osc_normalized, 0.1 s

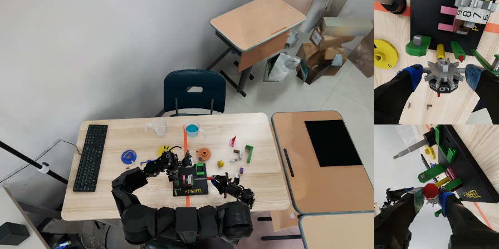R 249 -133 89, 58 73 -35, -50 -1 -87, 18. L 275 53 139, 4 -11 -99, -98 -18 -2, 56. Camera -87 -10 1242, 50 0 -87, -3 -100 -2

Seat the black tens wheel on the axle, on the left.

[0.000, 0.000, 0.000, 0.000, 0.000, 0.000, 0.91, -0.017, -0.061, 0.004, 0.018, 0.014, -0.050, 0.08]
